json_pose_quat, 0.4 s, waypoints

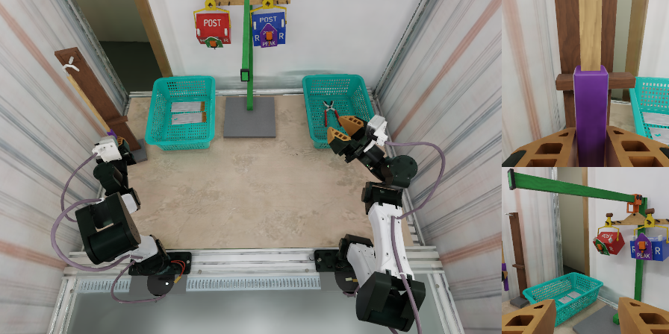R 272 -228 377, 68 69 23, 71 -70 -1, 40. L 362 452 201, 97 25 4, 25 -97 0, 16. Camera -172 -3 950, 49 0 -87, -1 -100 -1
{"right": {"position": [0.272, -0.228, 0.377], "rotation": [0.306, -0.572, -0.237, -0.724], "gripper": 0.040}, "left": {"position": [0.362, 0.452, 0.201], "rotation": [0.091, -0.687, -0.090, -0.715], "gripper": 0.016}}

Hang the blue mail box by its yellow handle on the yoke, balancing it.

{"right": {"position": [0.271, -0.227, 0.377], "rotation": [0.302, -0.569, -0.237, -0.727]}, "left": {"position": [0.378, 0.456, 0.199], "rotation": [0.088, -0.693, -0.090, -0.710], "gripper": 0.000}}
